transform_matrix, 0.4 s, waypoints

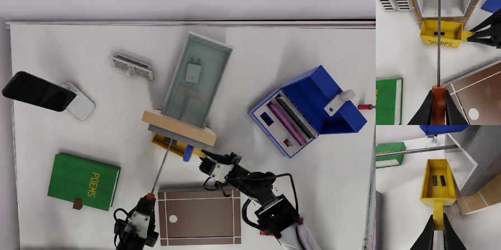R 400 -29 33, 38 77 -52, 89 -45 -1, 16. L 288 124 95, 56 -20 -81, -35 -94 -1, 21. Camera 537 8 599, -8 2 -100, 0 -100 -2
right matrix: 0.244 0.892 0.382 0.400 0.456 -0.453 0.766 -0.029 0.856 -0.013 -0.517 0.033; gripper: 0.016
left matrix: 0.752 -0.349 0.559 0.288 -0.287 -0.937 -0.200 0.124 0.593 -0.010 -0.805 0.095; gripper: 0.021

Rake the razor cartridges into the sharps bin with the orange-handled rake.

right matrix: 0.244 0.891 0.382 0.400 0.456 -0.453 0.766 -0.029 0.856 -0.013 -0.517 0.033; gripper: 0.000
left matrix: 0.753 -0.352 0.556 0.289 -0.283 -0.936 -0.209 0.122 0.594 0.000 -0.804 0.094; gripper: 0.010
